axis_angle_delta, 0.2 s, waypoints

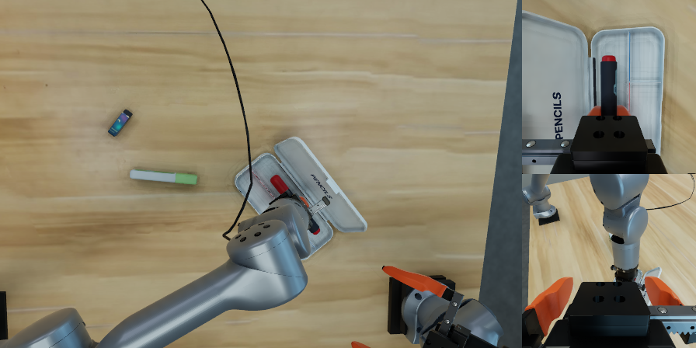R 123 -201 294, 27 71 -65, 92 -39 -4, 91. L 198 -154 36, -4 -29 -96, -60 77 -21, 18. Camera 341 -15 734, -12 -11 -99, 0 -99 11

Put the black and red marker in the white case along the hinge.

right position: 0.0 0.0 0.0; rotation: 0.01 -0.12 0.99 0.6
left position: 0.0 -0.3 -1.5; rotation: 0.81 0.35 -0.46 0.2; gripper: 0.4
